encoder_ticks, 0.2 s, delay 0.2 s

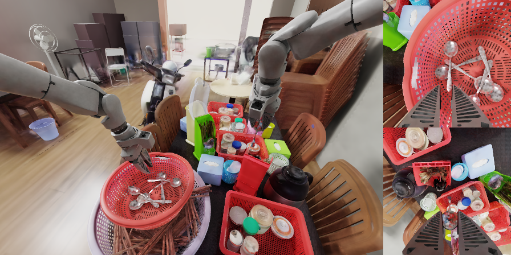R joints 87 -30 -150 -96 14 6 55, 606 -261 360, 28 -20 -94, 59 80 1, 35. L joints -72 48 153 -102 -46 12 -38, 506 221 191, 7 -24 -97, -99 12 -10, 26. Base. Camera 53 25 746, 81 1 -58, 1 -100 1
3034,1707,337,950,2207,2122,2677,35,1231,2593,3784,886,1529,2186,1615,26,0,0,2048

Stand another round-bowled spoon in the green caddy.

3050,1704,326,909,2202,2098,2674,0,1252,2577,3777,917,1531,2171,1594,27,0,0,2048
